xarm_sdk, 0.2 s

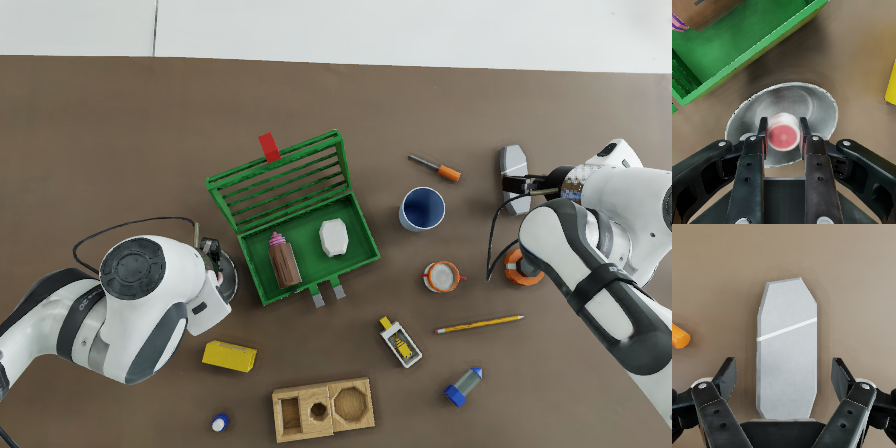R 674 -387 50, 34 14 -93, 8 -99 -12, 80. L 471 211 48, 0 0 -100, -99 17 0, 30. Camera 449 0 875, 16 -2 -99, 2 -100 2
right.set_servo_cartesian([673.7, -386.8, 49.8, -172.5, -20.3, 1.9])
right.set_gripper_position(782)
left.set_servo_cartesian([470.9, 210.7, 48.0, 179.9, -0.2, -99.8])
left.set_gripper_position(294)

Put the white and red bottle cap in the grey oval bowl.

right.set_servo_cartesian([673.5, -386.8, 49.9, -172.5, -20.2, 1.9])
right.set_gripper_position(778)
left.set_servo_cartesian([477.4, 211.6, 35.2, 180.0, 0.1, -100.4])
left.set_gripper_position(3)
